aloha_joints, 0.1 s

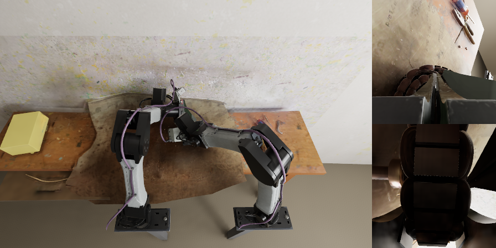R joints 45 107 66 -16 26 -60, 372 -5 66, 65 3 -76, 75 10 65, 46. L joints -8 119 73 1 61 -11, 421 22 88, 23 -91 -34, -54 -41 73, 0. Camera -122 47 834, 57 1 -82, -1 -100 -2
[-0.132, 2.071, 1.274, 0.019, 1.058, -0.184, 0.00, 0.780, 1.875, 1.147, -0.272, 0.446, -1.039, 0.53]

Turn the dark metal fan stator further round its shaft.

[-0.133, 2.070, 1.240, 0.089, 1.059, -0.189, 0.00, 0.773, 1.876, 1.155, -0.278, 0.495, -1.016, 0.90]
